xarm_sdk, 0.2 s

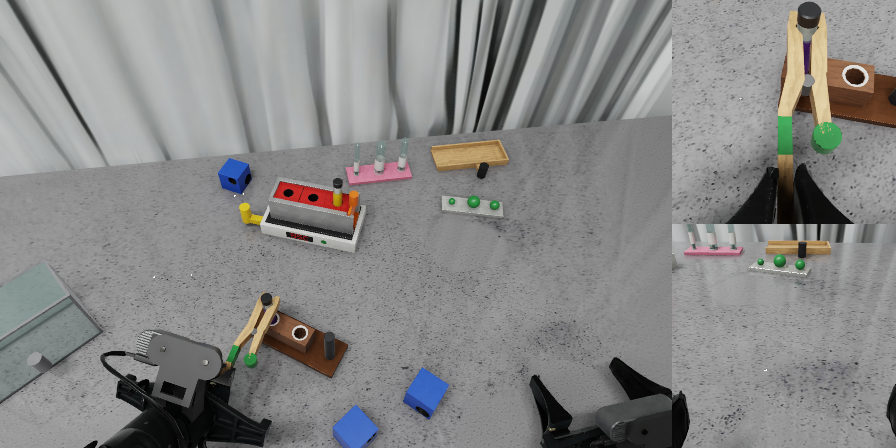R 179 -283 55, 97 6 -25, 7 -100 3, 100. L 230 157 84, 68 -30 -67, -41 -91 0, 8. Camera 8 50 657, 60 -8 -80, -14 -99 0
right.set_servo_cartesian([178.6, -283.4, 54.8, 173.2, -75.6, 10.6])
right.set_gripper_position(850)
left.set_servo_cartesian([229.6, 157.4, 83.5, -179.9, -47.9, -24.4])
left.set_gripper_position(66)

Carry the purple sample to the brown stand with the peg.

right.set_servo_cartesian([178.6, -283.5, 54.7, 172.9, -75.6, 10.8])
left.set_servo_cartesian([228.6, 157.4, 80.2, -180.2, -47.6, -24.0])
left.set_gripper_position(0)
